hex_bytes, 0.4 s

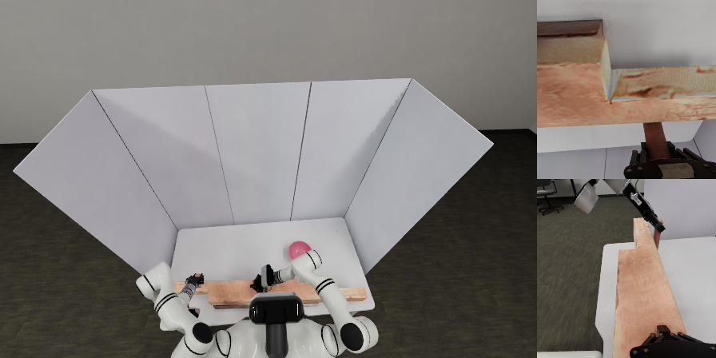R -78 1264 355, -72 70 -2, -3 0 100, 0. L -369 1237 396, -2 73 68, -100 0 -2, 30. Camera 1421, 0 75 66, 100 -1 0

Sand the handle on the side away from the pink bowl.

800800800800800800FFF8046CD8067E78177FAFFF
